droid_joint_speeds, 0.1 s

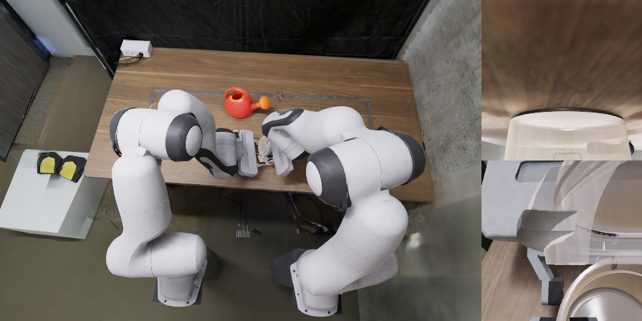R joints 16 18 2 -141 57 144 -90, 411 -68 66, -16 48 -86, 98 20 -7, 6. L joints 5 36 -23 -132 -105 133 34, 440 -32 38, 14 -89 -42, 99 15 0, 76. Camera -35 25 1100, 38 2 -92, 6 -100 0

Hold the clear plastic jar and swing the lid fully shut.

[0.00, 0.00, 0.00, 0.00, 0.00, 0.00, 0.00, 1.00, 0.00, 0.00, 0.00, 0.00, 0.00, 0.00, 0.00, 0.00]
